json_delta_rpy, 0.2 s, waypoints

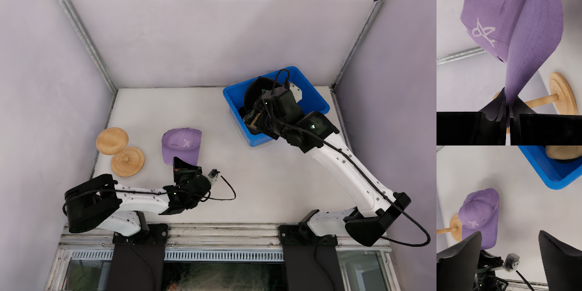R 287 -105 334, 76 22 -62, -18 -84 -52, 65. L 246 173 146, 96 15 -22, -24 12 -96, 1. Camera -177 -7 965, 51 3 -86, 1 -100 -3

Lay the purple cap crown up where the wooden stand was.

{"right": {"position": {"x": -1.9, "y": 1.0, "z": -0.2}, "rotation": {"roll": 0.2, "pitch": -0.1, "yaw": 0.8}}, "left": {"position": {"x": 0.2, "y": 8.1, "z": -18.1}, "rotation": {"roll": -7.8, "pitch": -2.9, "yaw": 3.3}, "grip": 0.00}}
